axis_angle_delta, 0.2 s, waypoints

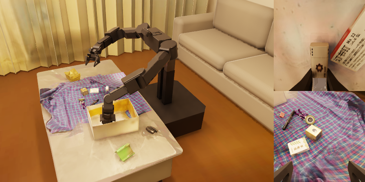R 611 -229 183, 60 62 -50, 72 -70 0, 76. L 684 399 25, 9 -3 -100, -95 29 -9, 18. Base. Camera 1028 1648 1200, -34 -75 -56, -91 41 0

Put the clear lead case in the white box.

right position: 0.0 0.0 0.0; gripper: 7.7
left position: 0.0 0.0 0.0; rotation: 0.94 -0.32 0.07 0.2; gripper: 3.2
base: 0.0 0.0 0.0
